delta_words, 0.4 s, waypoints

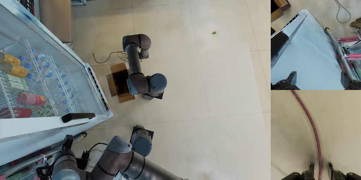R -49 1761 711, 0 100 1, 70 0 71, 29. L -336 702 -167, -47 87 13, -24 2 -97, 88. Camera 1778, 0 99 16, 100 0 0

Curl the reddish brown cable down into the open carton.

R down 5 tipaway 0 open 1
